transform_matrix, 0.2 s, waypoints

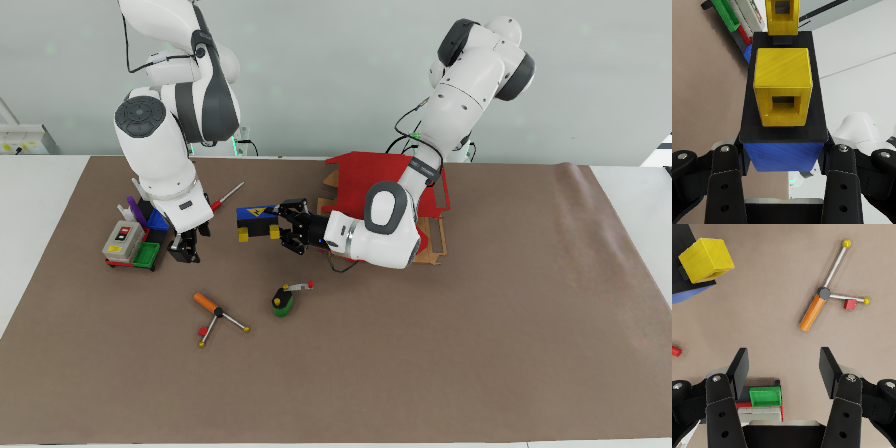R 590 -299 185, -2 1 -100, 98 -18 -2, 64. L 486 -164 141, -38 -91 -16, -41 0 91, 47. Camera 1059 -56 891, -60 5 -80, 3 100 4
right matrix: 0.184 0.983 -0.019 0.590 0.983 -0.183 0.011 -0.299 0.007 -0.021 -1.000 0.185; gripper: 0.064
left matrix: 0.831 -0.407 -0.379 0.486 -0.413 0.005 -0.911 -0.164 0.372 0.914 -0.164 0.141; gripper: 0.047

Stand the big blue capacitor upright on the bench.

right matrix: 0.299 0.954 -0.001 0.606 0.954 -0.299 0.004 -0.303 0.003 -0.002 -1.000 0.148; gripper: 0.056
left matrix: 0.781 -0.527 -0.335 0.483 -0.409 -0.026 -0.912 -0.166 0.472 0.850 -0.236 0.129; gripper: 0.007
